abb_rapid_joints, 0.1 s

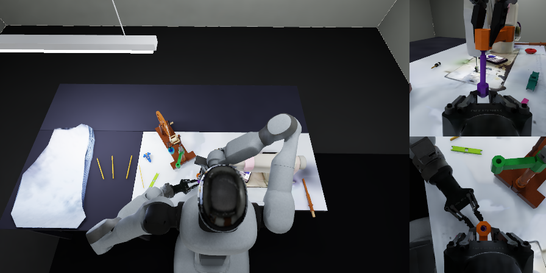R joints 43 81 -99 117 117 -29 19, 298 87 142, 8 32 -95, 97 -23 0, 27. L joints 92 -37 -5 -100 -26 -19 30, 298 90 39, 40 -87 -30, -91 -42 0, 22. Camera -170 42 1427, 50 1 -87, 1 -100 0
T_ROB_R: MoveAbsJ [42.9,81.4,-98.6,117.3,116.8,-28.8,19.4], vmax, fine, tool0;
T_ROB_R: g_MoveTo 27.0;
T_ROB_L: MoveAbsJ [92.1,-36.5,-5.0,-99.8,-25.8,-19.1,29.5], vmax, fine, tool0;
T_ROB_L: g_MoveTo 21.6;

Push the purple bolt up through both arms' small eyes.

T_ROB_R: MoveAbsJ [42.2,81.7,-99.1,116.9,116.3,-28.4,19.6], vmax, fine, tool0;
T_ROB_R: g_MoveTo 0.0;
T_ROB_L: g_MoveTo 0.0;
